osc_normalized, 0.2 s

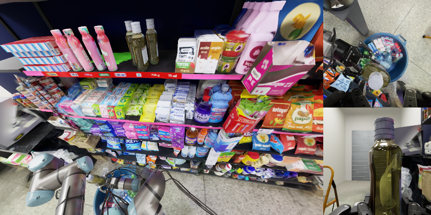R 171 572 817, -6 100 0, 100 6 0, 52. L 153 582 1007, 0 0 -100, -53 85 0, 56. Camera 80 -16 1773, 69 16 -70, 15 -99 -8

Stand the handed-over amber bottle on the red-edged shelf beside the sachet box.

[-0.001, -0.003, 0.001, 0.000, 0.000, 0.000, 0.72, 0.000, -0.002, 0.001, 0.000, 0.000, 0.000, -0.28]
